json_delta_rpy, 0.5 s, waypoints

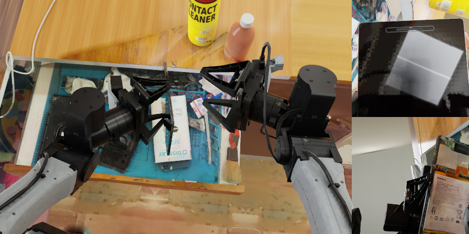R 322 -61 233, 35 92 -18, -19 -11 -98, 98. L 320 29 148, 59 -74 -33, 42 -7 91, 95. Camera 61 -23 823, 32 3 -95, 9 -100 0

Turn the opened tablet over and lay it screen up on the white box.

{"right": {"position": {"x": -5.7, "y": -63.4, "z": -22.2}, "rotation": {"roll": -13.3, "pitch": 3.7, "yaw": 2.2}}, "left": {"position": {"x": 5.6, "y": -1.7, "z": 23.1}, "rotation": {"roll": 19.5, "pitch": -3.3, "yaw": -5.2}, "grip": 0.55}}
